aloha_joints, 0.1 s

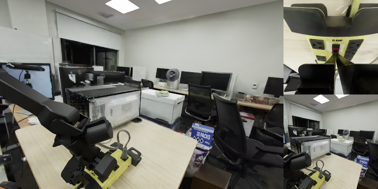R joints -45 114 77 -34 -20 135, 350 -270 59, 47 2 -88, -5 100 -1, 0. Camera 138 -584 431, 80 55 -24, 58 -81 7
[-0.793, 1.989, 1.348, -0.585, -0.353, 2.356, 0.00]

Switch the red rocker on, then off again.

[-0.796, 1.984, 1.371, -0.628, -0.348, 2.348, 0.00]
